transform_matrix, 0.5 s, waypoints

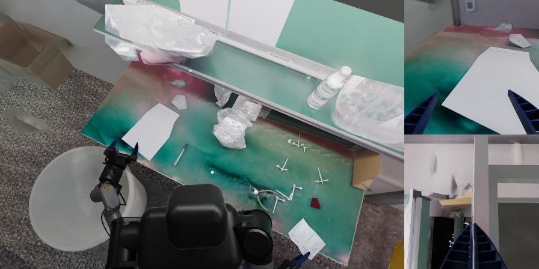R -145 -519 2, 50 -86 0, 0 0 -100, 2. L 434 321 75, 92 -26 -28, -26 -97 3, 102. Camera 57 -42 1172, 34 -2 -94, -7 -100 0
right matrix: -0.863 0.002 0.505 -0.145 -0.505 -0.001 -0.863 -0.519 -0.001 -1.000 0.002 0.002; gripper: 0.002
left matrix: 0.278 -0.260 0.925 0.434 -0.047 -0.965 -0.257 0.321 0.959 0.028 -0.280 0.075; gripper: 0.102

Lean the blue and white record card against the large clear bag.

right matrix: -0.863 0.008 0.506 -0.137 -0.506 -0.006 -0.863 -0.523 -0.004 -1.000 0.009 0.038; gripper: 0.000
